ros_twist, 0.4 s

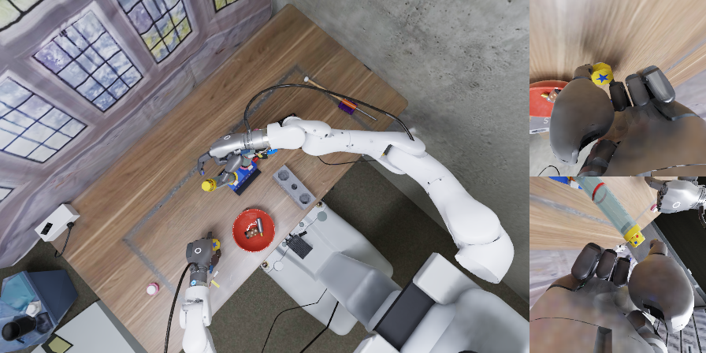R 610 83 290, -18 76 -62, -98 -15 11, 51, tips -54 -130 238, -50 -194 238, -17 -140 135, 2 -140 134, 18 -144 125. L 481 266 58, 0 0 -100, 95 -32 0, 40, tips -63 140 229, -62 192 229, -28 144 137, -6 147 132, 11 152 128. Camera 395 82 1123, 11 -13 -98, -74 -68 0

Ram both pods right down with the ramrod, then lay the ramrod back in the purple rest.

right_twist: {linear: {x: -0.080, y: -0.093, z: 0.002}, angular: {x: -0.05, y: 0.03, z: -0.10}}
right_gripper: {position: 0.042}
right_thumb: {thumb_x: 0.006, thumb_y: -0.012, thumb_z: -0.001}
right_index: {index_x: 0.004, index_y: 0.009, index_z: -0.001}
right_middle: {middle_x: 0.000, middle_y: 0.000, middle_z: 0.000}
right_ring: {ring_x: 0.000, ring_y: 0.000, ring_z: 0.000}
right_little: {little_x: 0.000, little_y: 0.000, little_z: 0.000}
left_twist: {linear: {x: 0.000, y: 0.000, z: 0.000}, angular: {x: 0.00, y: 0.00, z: 0.00}}
left_gripper: {position: 0.000}
left_thumb: {thumb_x: 0.000, thumb_y: 0.000, thumb_z: 0.000}
left_index: {index_x: 0.000, index_y: 0.000, index_z: 0.000}
left_middle: {middle_x: 0.000, middle_y: 0.000, middle_z: 0.000}
left_ring: {ring_x: 0.000, ring_y: 0.000, ring_z: 0.000}
left_little: {little_x: 0.000, little_y: 0.000, little_z: 0.000}
